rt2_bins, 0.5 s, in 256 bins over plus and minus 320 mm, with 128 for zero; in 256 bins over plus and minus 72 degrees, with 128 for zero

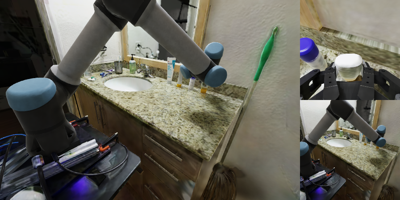R 796 -246 78, 66 24 -71, 34 -94 0, 42. Camera -20 -508 328, 66 60 -45, 68 -73 2

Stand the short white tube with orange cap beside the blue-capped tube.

0 122 126 141 128 128 128 52
